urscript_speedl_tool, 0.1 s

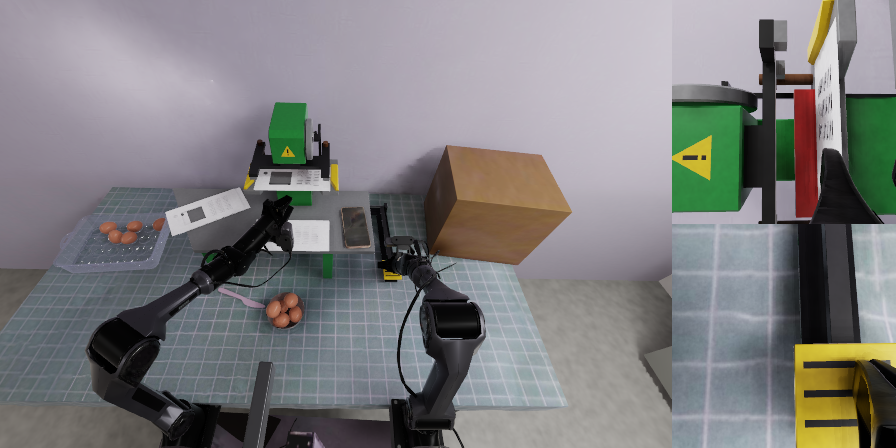R 226 831 501, 0 85 53, 100 0 1, 0. L -117 589 543, 50 0 87, 0 100 0, 32. Camera 893, 2 78 63, 100 -3 0

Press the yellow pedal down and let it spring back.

speedl(in_tool([0.032, -0.003, -0.111, 0.01, -0.14, -0.02]), a=5) # right
rq_move(255) # right
speedl(in_tool([0.000, 0.000, 0.000, 0.00, 0.00, 0.00]), a=5) # left
rq_move(172) # left
